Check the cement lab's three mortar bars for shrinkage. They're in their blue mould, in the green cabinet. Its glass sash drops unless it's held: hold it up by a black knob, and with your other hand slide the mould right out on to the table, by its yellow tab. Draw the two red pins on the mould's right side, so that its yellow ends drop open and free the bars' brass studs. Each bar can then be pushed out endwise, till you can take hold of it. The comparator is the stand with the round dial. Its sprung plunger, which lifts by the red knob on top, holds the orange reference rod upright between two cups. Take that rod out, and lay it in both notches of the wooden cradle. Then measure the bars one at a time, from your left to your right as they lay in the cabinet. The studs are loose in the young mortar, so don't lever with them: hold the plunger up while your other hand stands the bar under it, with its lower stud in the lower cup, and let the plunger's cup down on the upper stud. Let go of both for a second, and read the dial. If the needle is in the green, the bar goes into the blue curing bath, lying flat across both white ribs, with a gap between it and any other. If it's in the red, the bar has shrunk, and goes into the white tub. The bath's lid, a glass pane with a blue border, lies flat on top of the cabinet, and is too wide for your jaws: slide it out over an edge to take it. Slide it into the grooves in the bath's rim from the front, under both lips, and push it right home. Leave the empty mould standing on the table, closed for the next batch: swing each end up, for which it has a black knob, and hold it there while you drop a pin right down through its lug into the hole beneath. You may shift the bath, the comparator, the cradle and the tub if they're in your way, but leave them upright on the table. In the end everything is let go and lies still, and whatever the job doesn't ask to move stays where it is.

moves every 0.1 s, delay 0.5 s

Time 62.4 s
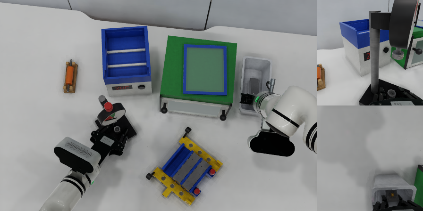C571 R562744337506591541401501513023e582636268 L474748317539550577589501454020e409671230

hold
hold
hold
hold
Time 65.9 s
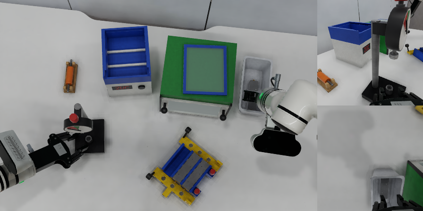C571 R561732334506591540401501514027e588630266 L451743306569550552563494423032e391650248

L523483479471475477491
L520486483474478481493
L517489486481485486500
L521492485477481486494e488480557
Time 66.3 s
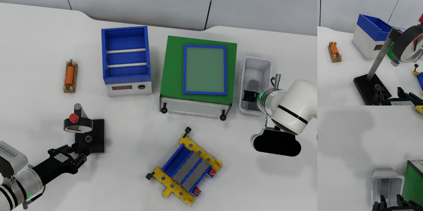C571 R561732334506591540401501514027e588630266 L455735299558555560581453465027e384645233

L527491486470477486494e486476585
L525500484460470489492e499487589
L526508479455468491495e514502577
L535512475455466492495e532524566
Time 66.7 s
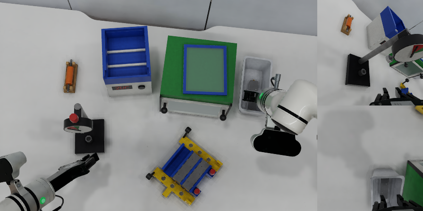C571 R561732334506591540401501514027e588630266 L463729292556560557569428508018e384645224

L543511475458466493500e547539554
L549508482468468495493
L545508491476467498500
L544513491479464499500e581551502
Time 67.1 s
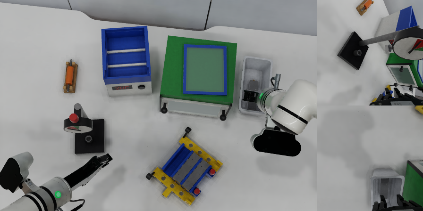C571 R561732334506591540401501514027e588630266 L472726291550570551545429554009e387646241

L543515490481463500500e583541492
L542519487482461498500
L539521489485461498500
L532521489487463497500
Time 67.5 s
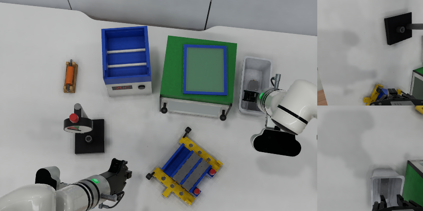C571 R561732334506591540401501514027e588630266 L486731284531590532500466594000e408660256

L528520490488466495500e526488523
L515511498494483498500
L504502503
hold
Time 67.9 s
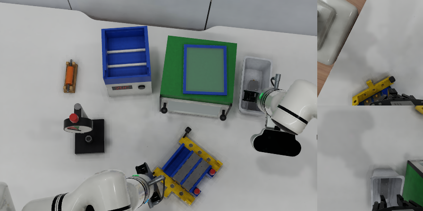C571 R561732334506591540401501514027e588630266 L501739281515596522446490583000e435672255

hold
hold
L503507502
L504514506
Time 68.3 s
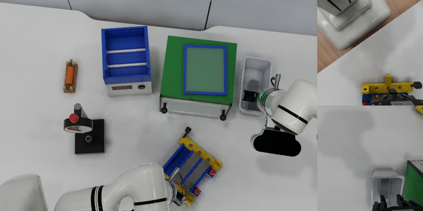C571 R561732334506591540401501514027e588630266 L507745279512598516423499564000e445671258

L507510509
L509503510e504489517
L511499512e505487520
L509499516
L510499516
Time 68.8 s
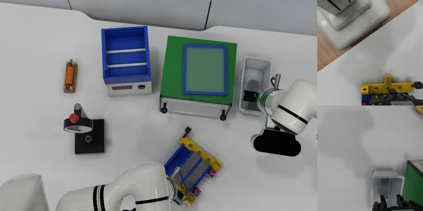C571 R561732334506591540401501514027e588630266 L508747280512598515423500564000e446670259

L511499514
L509489509502500498500e501486517
L506478505503500497500e494484520
L511483517508502495514
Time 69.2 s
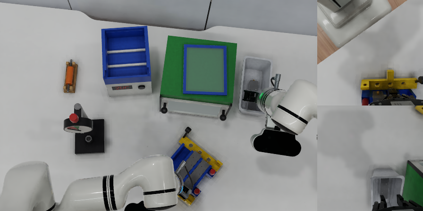C571 R561732334506591540401501514027e588630266 L511748284512598515423500564000e449667264

L518494527511501493510
L522500529511501492519
L521501528511500492512e500496505
L520501526510500492514e500495506
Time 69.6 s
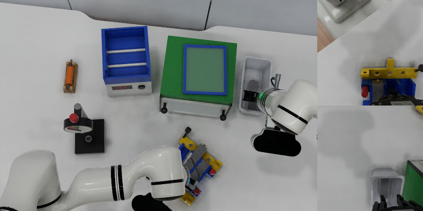C571 R561732334506591540401501514027e588630266 L515744287515597517423501563000e451663268

L519499527510501493508
L510500516506500496505
L504501502
hold
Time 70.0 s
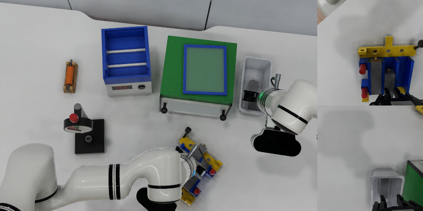C571 R561732334506591540401501514027e588630266 L524743298525592531423500563020e450662270

hold
hold
hold
L500507500
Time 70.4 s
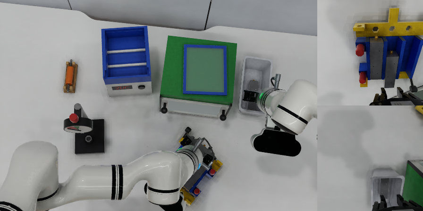C571 R561732334506591540401501514027e588630266 L528743304531587539423499564027e450661270

L500513500
L500516500
L500515499e504497502
L500509499e502496504
L500501502
L500499502500500500472
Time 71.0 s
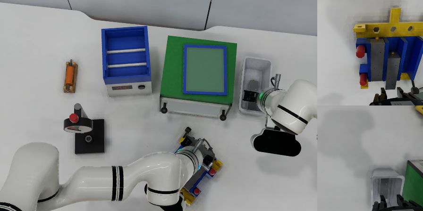C571 R561732334506591540401501514027e588630266 L528745304531587539423499564027e451662270

L500499501500500500472
L500499501500500500479
L500499501500500500479
L500500501500500500479
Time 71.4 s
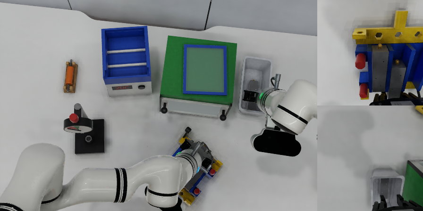C571 R561732334506591540401501514027e588630266 L528749304531587539423500564027e452661269

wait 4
R494487493497506508500 L500492500
R488475487494512516500 L500484500
R479464482492518523500 L500478501
R472460477489522527500 L500477501
R461466477488523528500 L488477499507515507490e488481519
R456474478488523527500 L475478497513529514490e480476524
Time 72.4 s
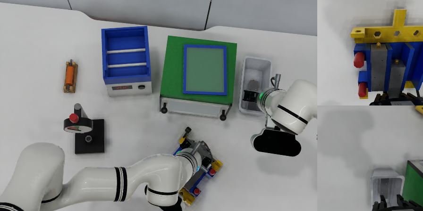C571 R560731333503592539402496517027e590629265 L528748304531587538423500564022e452661270

R448481477488521526500 L460487498517534519490
R445483478489520525500 L454495497517536519490
R442485478489519525505 L449502494517537520490
R441487477489519526505 L447504495518536519490e455500495
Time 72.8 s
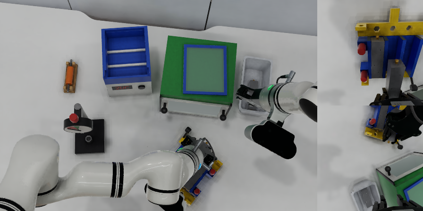C571 R546715326477593530419465548027e597624261 L528739303532586538429495570022e448657274

R441488478489519526500 L447506492518535520490e452509486
R440488477489518526500 L443510489517532520490
R439488477488518526500 L445510487519532523490
R438488476488518526500 L448509488521530524490e444530443
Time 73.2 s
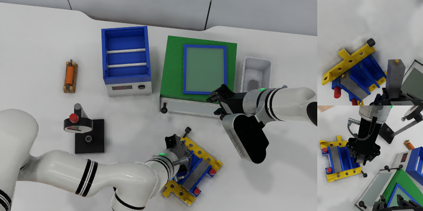C571 R524707319452583528456450575028e600627257 L510736301531584544480461590022e437649281

R437488477489518526500 L449511485521525524490e447534426
R435488477489518527500 L448512484521522525490
R435490480487519529500 L450509487522522527490
R435490484486520530500 L451507490522523528490e472502435
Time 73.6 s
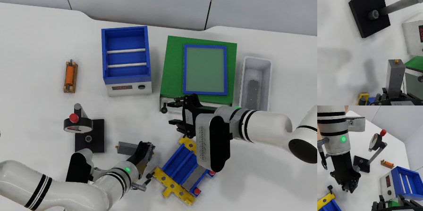C571 R501702313433566535502455589031e598640252 L490738299532579552543439567022e419652273

R447493492488517525500e438539449 L454506497522524528490
R457494496490513520500e449520464 L455506502522524529490
R478496500495507510500 L466504509521524528490e491494482
R491498499497502504500 L474504512520523527490
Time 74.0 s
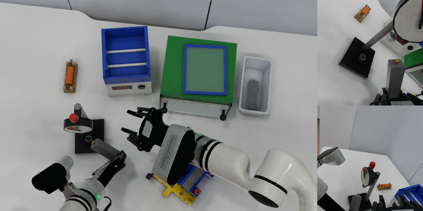C571 R478698307424544547540475588031e584664239 L471741296528568567583447519022e402660251

R498499500 L486503507511513515490
L495501502503503505490
R499498499
R499498499
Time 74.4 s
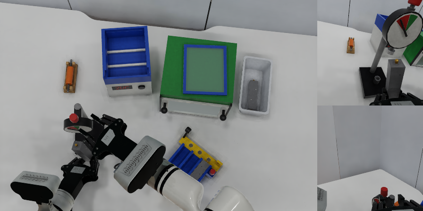C571 R461697306424530558560499580031e565678224 L455742298531554578595485474022e394659237

hold
hold
hold
R491503506
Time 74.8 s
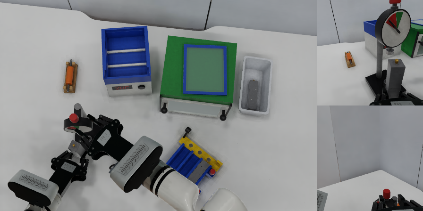C571 R461697306424530558560500580031e563678223 L451743300532550580593501462022e393658235

R483507511
R479508513
R479507512
R487504506
R495500501503499499500
R499500500501500500469
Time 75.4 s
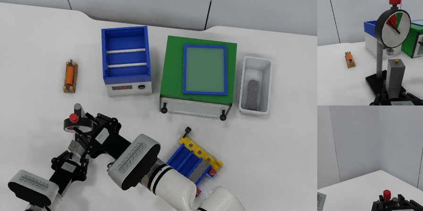C571 R458698308424530558561502579031e562678226 L451743300532550580593500463022e393658235

R500501500501500500469
R500501500500500500482
R500501500500500500484
R500501500500500500484
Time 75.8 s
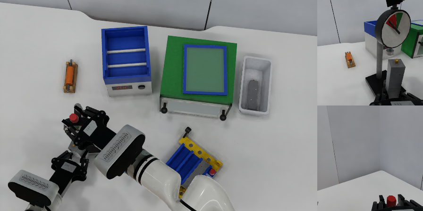C571 R453700312424529558561500580031e560676233 L451743300532550580593500463022e393658235

R500501500500500500484
R500496500
R500491500
R500487500
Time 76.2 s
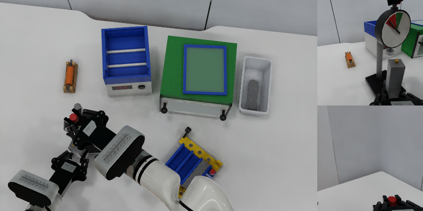C571 R453700311424529558560500580017e560676233 L451743300532550580593500463022e393658235

R500486500
R500491500e505497508
R500496500e505497507
hold
R500498500
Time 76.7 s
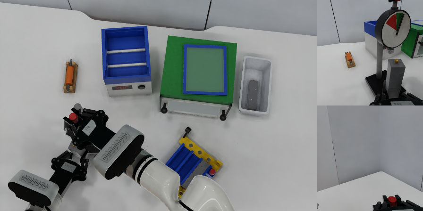C571 R453697311424529558561500580017e560676234 L451743300532550580593500463022e393658235

R500498500
R500498500
hold
hold
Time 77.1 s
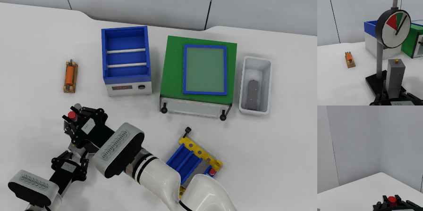C571 R453696311424529558561501579017e561675235 L451743300532550580593500463022e394658235

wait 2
L504500509
L507499519501500499490
L509499520
L507500515e503504493
Re504496508 L506500512e502504487
Re505496510 L503502510
L503502505
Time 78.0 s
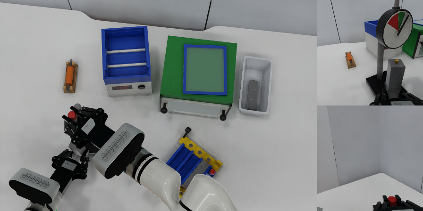C571 R453695311424529558560500580017e561675236 L453743304532549581593500463022e394659236

L502501502
L501504500
L500507500
R500504500 L501505500e504505485
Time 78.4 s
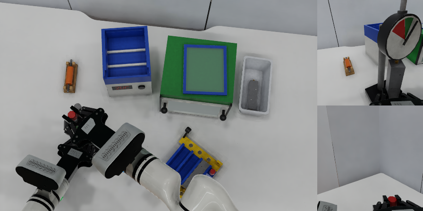C571 R453695311424529558561501580017e562675237 L455742310532549581593500463022e395660235

R500507500 L502502499e503504481
R500509500 L499503497
R500509500e501499503 L500503498
R500506500500500500514e502498504 L500501500500501500514
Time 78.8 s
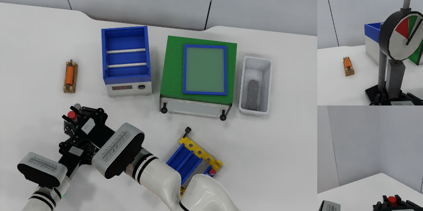C571 R453695311424529558560500580017e562674237 L455744310532549581593500463022e396661234

R500503500500499499514 L500501499500501500513e500500495
R500501500500500499512 L500501499500501501511e500501494
R501502500
hold
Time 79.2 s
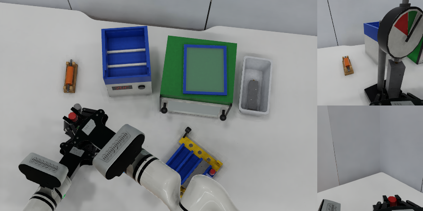C571 R453698311424528558561501579017e562674237 L455744310532549581593500463022e397662231

hold
hold
hold
hold
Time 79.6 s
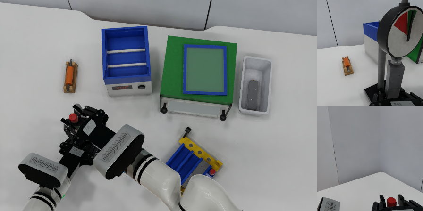C571 R453698312424529558560499580030e563674238 L455744310533549581593500462033e397663230

hold
hold
hold
hold
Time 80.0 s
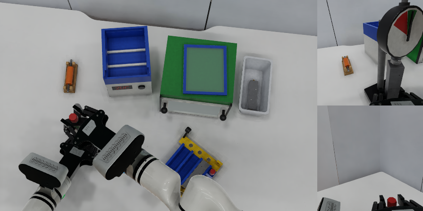C571 R453698311424529558560500580030e563674238 L456744310533549581592500462033e397663230

hold
hold
hold
hold
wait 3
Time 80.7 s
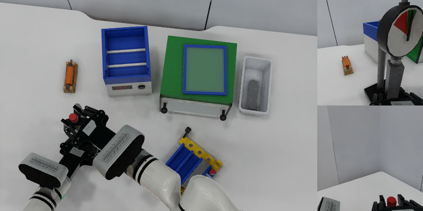C571 R453699311424529558560500580030e563674238 L456744310533549581593500462034e397663230

hold
hold
hold
R500501500 L500490500498499500500
